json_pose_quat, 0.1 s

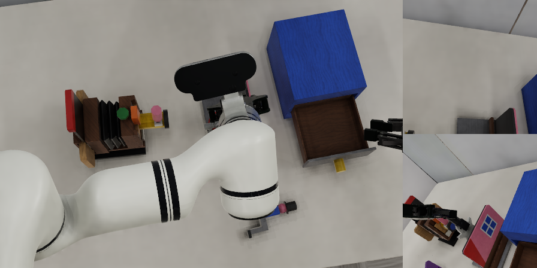R 332 -277 170, 36 80 -48, 51 -60 -62, 30. L 411 -69 168, 51 -12 -85, 2 -99 15, 16. Camera 168 24 921, 26 -4 -97, -14 -99 0
{"right": {"position": [0.332, -0.277, 0.170], "rotation": [0.421, -0.845, -0.154, -0.292], "gripper": 0.030}, "left": {"position": [0.411, -0.069, 0.168], "rotation": [0.069, 0.962, 0.032, 0.262], "gripper": 0.016}}

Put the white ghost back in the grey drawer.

{"right": {"rotation": [0.421, -0.845, -0.154, -0.291]}, "left": {"position": [0.414, -0.065, 0.169], "rotation": [0.067, 0.961, 0.033, 0.266], "gripper": 0.000}}
